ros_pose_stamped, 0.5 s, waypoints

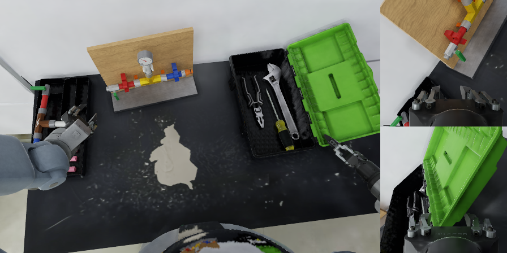R 322 -454 87, 83 23 -51, -17 -77 -62, 64. L 493 279 125, 72 -10 -68, -60 -57 -55, 40. Camera 111 15 940, 34 -4 -94, -12 -99 0
right_pose: {position: {x: 0.3216, y: -0.4539, z: 0.0872}, orientation: {x: -0.838, y: 0.229, z: -0.426, w: 0.253}}
right_gripper: {position: 0.0636}
left_pose: {position: {x: 0.4930, y: 0.2786, z: 0.1249}, orientation: {x: -0.805, y: 0.440, z: -0.372, w: 0.139}}
left_gripper: {position: 0.0398}

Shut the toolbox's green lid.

right_pose: {position: {x: 0.3202, y: -0.4379, z: 0.1306}, orientation: {x: -0.857, y: 0.072, z: -0.481, w: 0.167}}
right_gripper: {position: 0.0632}
left_pose: {position: {x: 0.4930, y: 0.2787, z: 0.1248}, orientation: {x: -0.805, y: 0.440, z: -0.373, w: 0.139}}
left_gripper: {position: 0.0400}
